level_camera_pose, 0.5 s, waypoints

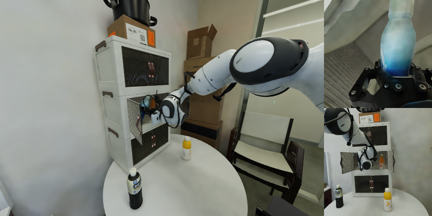R -168 211 740, -85 -1 53, 42 60 68, 64. Camera 612, 0 25 97, 100 1 0
R458553435415499553542560568064

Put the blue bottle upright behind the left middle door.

R444555431409500541541510591024
